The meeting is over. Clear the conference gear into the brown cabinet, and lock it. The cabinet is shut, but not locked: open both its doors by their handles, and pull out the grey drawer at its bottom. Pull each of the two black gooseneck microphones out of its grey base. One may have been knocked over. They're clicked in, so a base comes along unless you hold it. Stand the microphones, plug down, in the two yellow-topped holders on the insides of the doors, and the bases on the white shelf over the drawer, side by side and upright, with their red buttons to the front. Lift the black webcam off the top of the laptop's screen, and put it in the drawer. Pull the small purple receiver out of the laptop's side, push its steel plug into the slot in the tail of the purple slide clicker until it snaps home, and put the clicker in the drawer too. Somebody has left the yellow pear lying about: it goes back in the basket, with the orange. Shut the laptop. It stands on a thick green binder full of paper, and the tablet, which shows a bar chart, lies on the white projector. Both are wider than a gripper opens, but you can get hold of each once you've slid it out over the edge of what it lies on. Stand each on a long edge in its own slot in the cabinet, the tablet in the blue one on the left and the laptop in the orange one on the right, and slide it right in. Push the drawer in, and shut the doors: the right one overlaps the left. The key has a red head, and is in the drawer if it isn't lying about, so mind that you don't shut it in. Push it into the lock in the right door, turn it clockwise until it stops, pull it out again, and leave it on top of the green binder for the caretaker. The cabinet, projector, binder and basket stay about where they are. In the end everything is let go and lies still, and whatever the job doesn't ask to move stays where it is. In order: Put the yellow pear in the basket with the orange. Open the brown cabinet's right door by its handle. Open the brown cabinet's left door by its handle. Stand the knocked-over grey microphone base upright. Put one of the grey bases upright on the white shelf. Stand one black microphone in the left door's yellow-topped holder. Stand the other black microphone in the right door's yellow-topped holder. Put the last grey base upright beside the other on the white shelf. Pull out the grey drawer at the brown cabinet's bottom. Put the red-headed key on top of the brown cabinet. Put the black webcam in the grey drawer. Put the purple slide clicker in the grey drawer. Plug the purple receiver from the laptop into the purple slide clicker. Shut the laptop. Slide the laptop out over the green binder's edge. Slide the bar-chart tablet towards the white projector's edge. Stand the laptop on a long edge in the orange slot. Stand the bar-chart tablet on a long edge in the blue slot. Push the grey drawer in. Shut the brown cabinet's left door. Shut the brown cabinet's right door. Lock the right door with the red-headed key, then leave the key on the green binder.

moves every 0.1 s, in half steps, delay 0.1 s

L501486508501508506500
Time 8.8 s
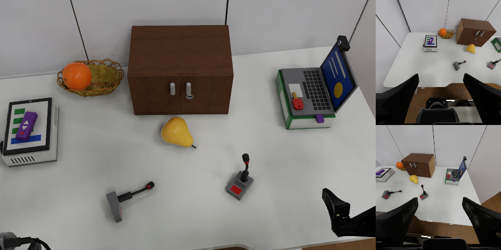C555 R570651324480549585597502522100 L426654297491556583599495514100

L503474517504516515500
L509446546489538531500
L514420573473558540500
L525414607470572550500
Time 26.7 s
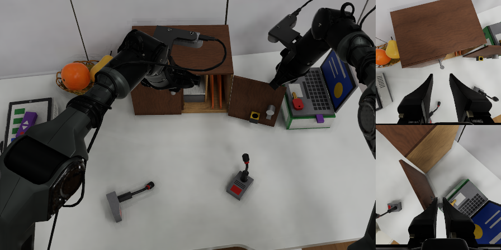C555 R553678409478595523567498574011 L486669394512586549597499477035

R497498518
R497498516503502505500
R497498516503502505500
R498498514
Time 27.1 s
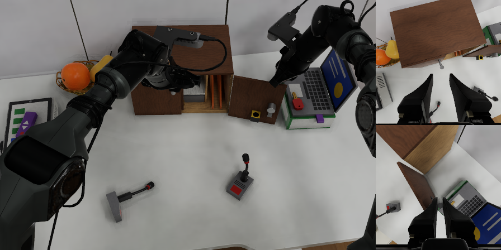C555 R553678411478595523567498574011 L486669394513586549597499477035

R498498510
R499498506
R499498504
hold
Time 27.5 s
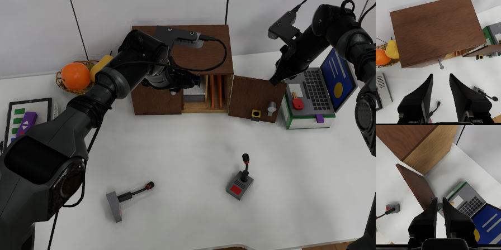C555 R553678412477594523567498574011 L486669394513586549597499477035

hold
hold
hold
R500498500500502500514 L502504502
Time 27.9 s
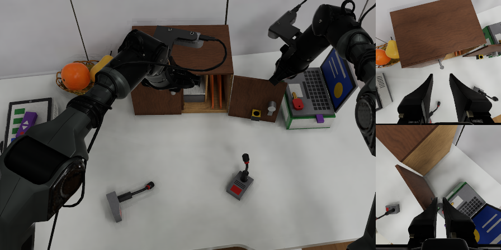C555 R552678412476594524567498574011 L486669394513586549597499477035

R498498500500502500514 L503508505
R499480494498498498509 L506520511502500500500
R498462486496494497500 L510528516
R499454482494494497500 L511534522502500498500
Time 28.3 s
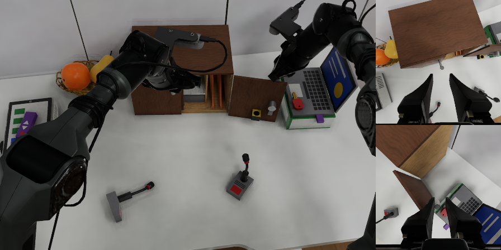C555 R553676414476593528570497572024 L486671395512586549597500477035

R499452480494494497500 L510538526
R502466478494496497500 L508534526
R504480478495496495500 L504530525
R503492480495494495500 L500520522
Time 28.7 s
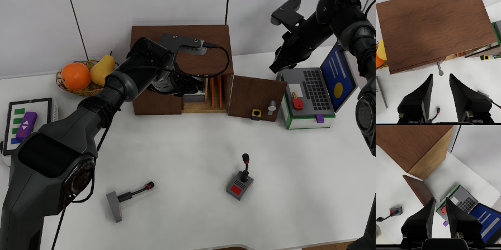C555 R552670415475593527570498571024 L488678398512587549597500476035

R503494480495494495500 L499512518505498497500
R503494482495494495500 L498504514
R503496482495494495500 L498500512
R502496486497496495500 L494502509
